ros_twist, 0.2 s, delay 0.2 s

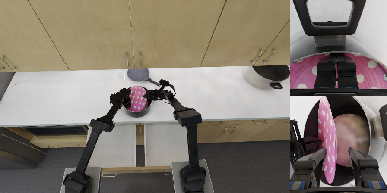R 570 -95 144, 44 61 -66, 9 -76 -64, 41. L 577 72 60, 14 15 -98, 94 30 18, 0. Camera -86 -48 1179, 54 -3 -84, -7 -100 -1

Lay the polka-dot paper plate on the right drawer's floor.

right_twist: {linear: {x: -0.002, y: 0.001, z: 0.002}, angular: {x: 0.00, y: 0.00, z: 0.00}}
right_gripper: {position: 0.042}
left_twist: {linear: {x: 0.000, y: 0.000, z: 0.000}, angular: {x: 0.00, y: 0.00, z: 0.00}}
left_gripper: {position: 0.000}
